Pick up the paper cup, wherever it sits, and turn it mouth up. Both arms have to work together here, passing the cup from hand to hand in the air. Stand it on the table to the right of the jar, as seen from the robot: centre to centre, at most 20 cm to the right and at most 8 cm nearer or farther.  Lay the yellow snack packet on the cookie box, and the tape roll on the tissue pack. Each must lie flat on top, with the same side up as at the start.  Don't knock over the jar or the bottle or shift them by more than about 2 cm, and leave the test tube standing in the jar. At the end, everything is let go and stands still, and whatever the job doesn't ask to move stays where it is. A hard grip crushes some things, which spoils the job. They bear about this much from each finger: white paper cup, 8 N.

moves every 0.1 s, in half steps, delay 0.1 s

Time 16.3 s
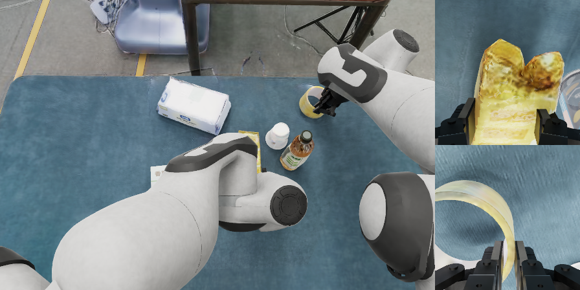C567 R581702368474597505478500402009e574585263 L528702308493592538402500482041e465568232

L503510502
L506510502
L506508502
L508508503
L507506504
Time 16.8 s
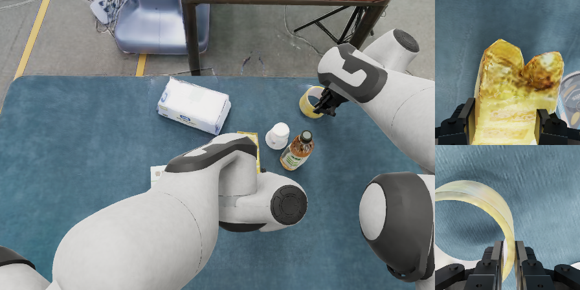C567 R581702368474597505478500402009e574585263 L528702307493593537402500481041e465568232

L508504505
L507500507
L507498507
L506498506
L502500504
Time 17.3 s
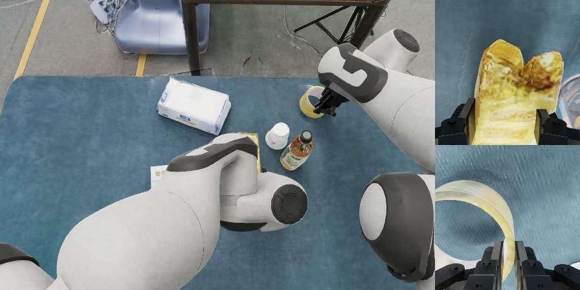C567 R581702368474597505478500402009e574585263 L528703308493593537402500482041e465568233

hold
hold
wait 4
L499474502
L500450500
L502420501
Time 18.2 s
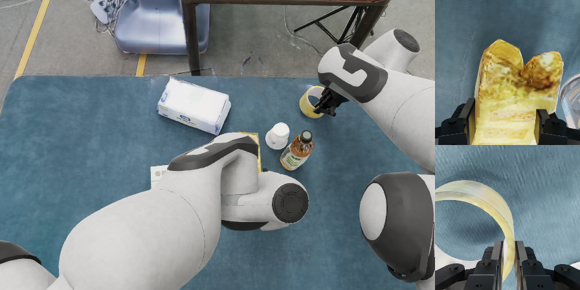C567 R581702368474597505478500402009e574585263 L529702308493593536402500481040e465567232

L499396497
L496382495
L493378493
L487380491
L486386488
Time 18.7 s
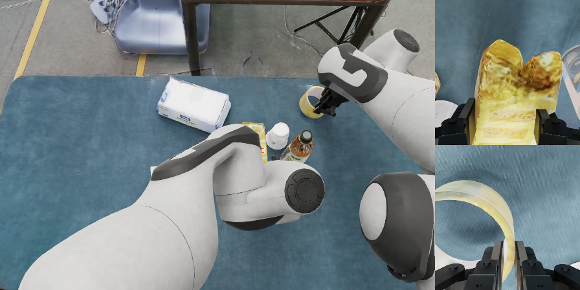C567 R581702368474597505478499402009e574585263 L531687309493593536402500482040e462563225

L483414489
R487490498501494498491 L482418488
R475478498501490498491 L480416487
R464470496501486498491 L478406486
R472472496501486498491 L479420489
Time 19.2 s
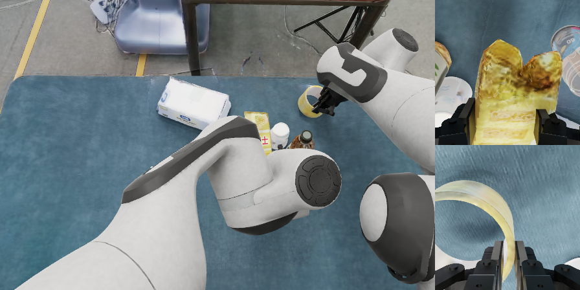C567 R579701368474596505479500402009e574584262 L531671309494593536402500482040e458558216

R448452492499476497491 L459404478503496502490
R426436490499464497491 L438392467503494502490
R411430490499460497491 L417406455502492501490
R407432492502460497491 L402424448504492501490
R413440494502462497491 L391448441504492501490
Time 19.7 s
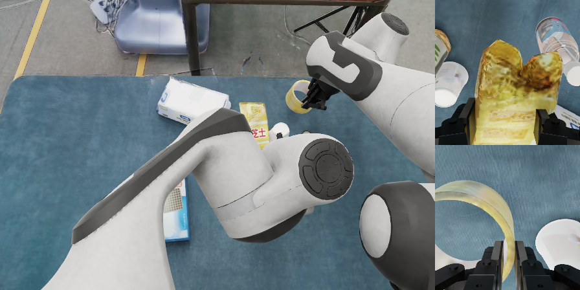C567 R567691367472596501494499400009e571580259 L526654306493593535402500480040e453555205

R442460498502470497491 L406472446503492502490
R444472497502470497491 L402490445503492502490
R441476499502468497491 L402498445503492502490
R429476499502464497491 L396504444502492501490
R440480504502470497491 L409502453503494499490
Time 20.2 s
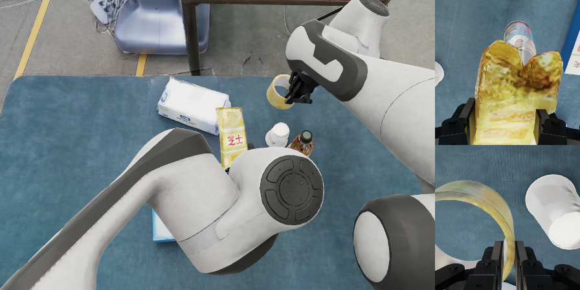C567 R551682365473596496513500401009e566577256 L511650298491593535403499475040e445553189

R433482504502470497491 L407508452504494501490
R430484505502468497491 L407516452506494499490
R421486504501466498491 L402524448506494499490
R435490508501470498491 L419522456507494497490
R431494510502470497491 L421532460507496497490
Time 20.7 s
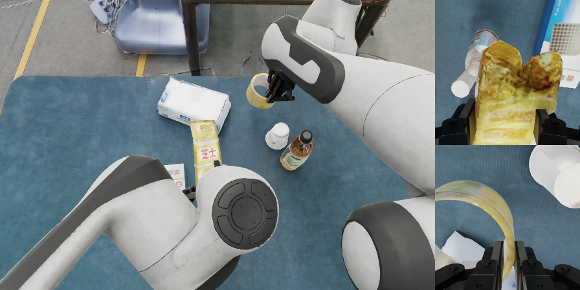C567 R537678363474596492527500404009e563576255 L499652291488593533404498472040e441554180

R429500511502470497491 L421542463507496497490
R419506511502466497491 L418556465507496497490
R434510514501472498491 L428548472507496497490
R429514518501470498491 L432556477507498500490
R426514518501470498491 L437562480507500500490
